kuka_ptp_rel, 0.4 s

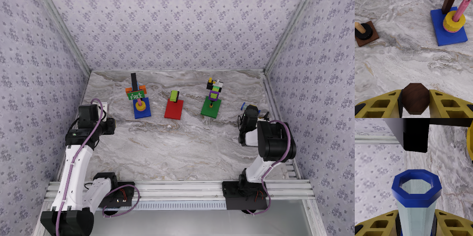R joints -5 97 23 53 19 94, 392 -391 77, 85 -40 -34, -33 9 -94, 27. L joints 0 49 51 -51 1 0, 250 310 199, 64 1 -77, 2 -100 0, 24. Camera -169 -1 957, 50 0 -86, 0 -100 -1

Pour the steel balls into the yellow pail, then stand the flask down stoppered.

R: PTP_REL {A1 1.97, A2 1.71, A3 2.55, A4 -5.23, A5 4.49, A6 -5.68}
R: GRIP(14.8)
L: GRIP(12.6)
